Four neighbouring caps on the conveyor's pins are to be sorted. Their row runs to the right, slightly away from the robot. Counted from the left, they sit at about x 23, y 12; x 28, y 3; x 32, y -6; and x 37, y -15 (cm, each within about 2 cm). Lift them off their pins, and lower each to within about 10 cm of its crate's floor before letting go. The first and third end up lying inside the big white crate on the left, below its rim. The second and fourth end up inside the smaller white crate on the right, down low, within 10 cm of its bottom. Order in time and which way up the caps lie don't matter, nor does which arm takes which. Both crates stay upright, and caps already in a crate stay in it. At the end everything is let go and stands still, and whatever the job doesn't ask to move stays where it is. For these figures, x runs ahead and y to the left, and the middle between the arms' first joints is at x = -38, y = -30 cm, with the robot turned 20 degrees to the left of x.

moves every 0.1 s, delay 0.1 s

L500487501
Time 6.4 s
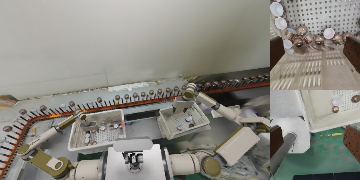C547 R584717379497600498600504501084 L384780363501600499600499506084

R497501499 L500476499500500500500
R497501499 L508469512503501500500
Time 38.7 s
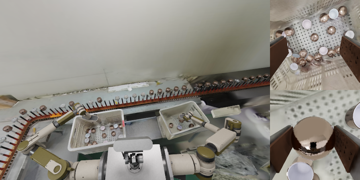C547 R629826417503596529600500492052 L393761381505598521598499480073

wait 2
R500506500
R500512500
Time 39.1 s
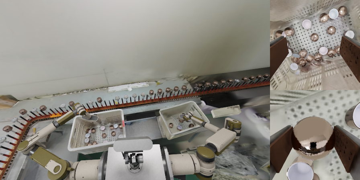C547 R629827417503596529600500492052 L393761381505598521598499480073

R500514500
R500512500
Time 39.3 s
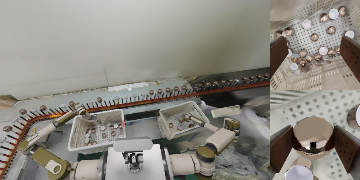C547 R629829417503596529600500492052 L393761381505598521598499480073

R499512499500500499490
R499513499
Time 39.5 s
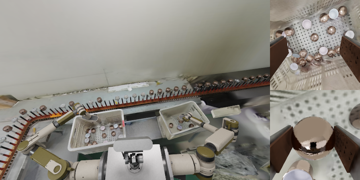C547 R629832417504596529600499492052 L393761381505598521598499480073

R499512500
R500510500
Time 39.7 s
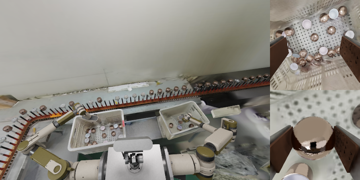C547 R629834417504596529600499492052 L393761381505598521598499480073

R500510499
R500506499500500500521
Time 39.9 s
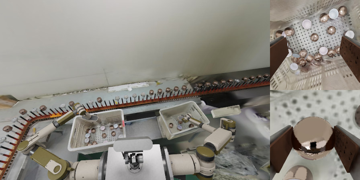C547 R629837417504596529600499492052 L393761381505598521598499480073

R500501500500500500521
R500500500500500500506
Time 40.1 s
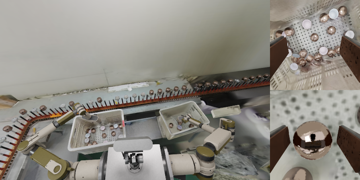C547 R629837417504596529600499492072 L393761381505598521598499480073

hold
hold
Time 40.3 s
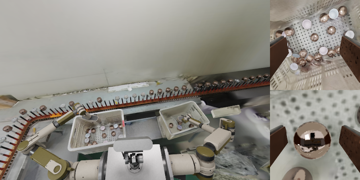C547 R629837417504596529600499492072 L393761381505598521598499480073

hold
R500487500
R500473500
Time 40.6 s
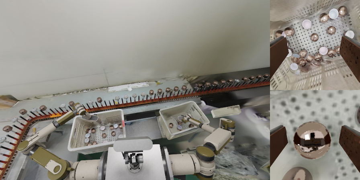C547 R629835416503596529600499492072 L393761381505598521598499480073

R501457501
R500446502
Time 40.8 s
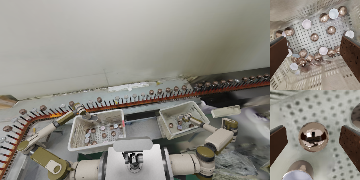C547 R629827416504596529600499492072 L393761381505598521598499480073

R501442503
R501442502
